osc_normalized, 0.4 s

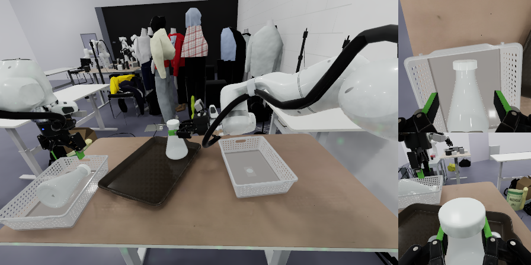R 659 114 141, 6 99 -11, 100 -6 -1, 49. L 500 479 117, 2 0 -100, -5 -100 0, 88. Camera -15 -41 496, 88 5 -48, 3 -100 -5

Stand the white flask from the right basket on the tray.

[0.000, 0.000, -0.008, 0.000, 0.000, 0.000, 0.79, 0.000, 0.000, 0.000, 0.000, 0.000, 0.000, -1.00]
